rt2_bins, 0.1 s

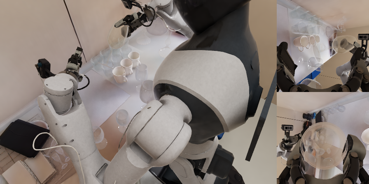R 465 -116 376, 58 71 -41, 13 -57 -81, 81. L 460 150 356, 64 -70 -31, -5 -44 90, 113. Camera -59 395 815, 38 -48 -79, -79 -62 0

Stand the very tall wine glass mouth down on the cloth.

0 128 127 129 149 130 115 126 128 125 130 111 128 132 16
